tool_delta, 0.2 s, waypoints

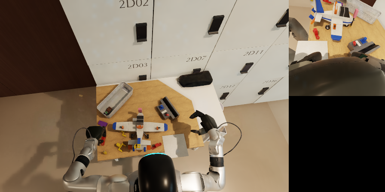R 245 946 336, -82 56 9, 0 -16 99, 57, tips -32 49 132, -32 115 127, -56 43 54. L -236 1042 286, 17 98 -6, 17 3 98, 16, tips 6 72 129, 2 94 130, 43 42 58. Camera 1115, 0 88 47, 100 0 0

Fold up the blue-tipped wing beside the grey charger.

R500501539476509480521t499493500i499507500 L471513451499500516484i500500500
